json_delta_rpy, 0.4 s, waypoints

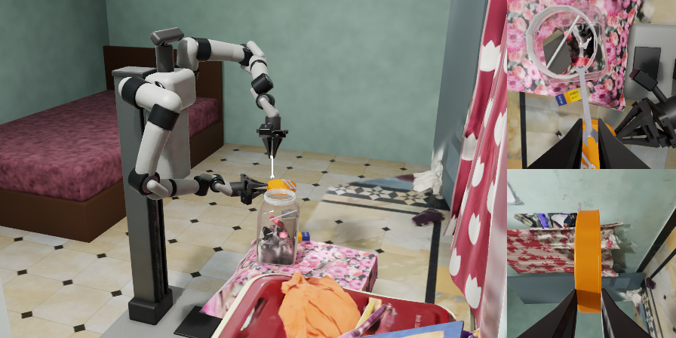R 309 142 184, 85 53 -2, -2 0 -100, 20. L 367 46 352, 7 -26 -96, -100 -7 -5, 13. Camera 929 -1646 950, -33 88 -34, 94 35 0

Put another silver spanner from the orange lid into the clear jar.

{"right": {"position": {"x": 0.5, "y": 0.5, "z": 2.8}, "rotation": {"roll": 0.0, "pitch": -0.1, "yaw": 0.0}, "grip": 0.06}, "left": {"position": {"x": 24.9, "y": -56.0, "z": -26.8}, "rotation": {"roll": 14.3, "pitch": 5.6, "yaw": -13.5}, "grip": 0.00}}
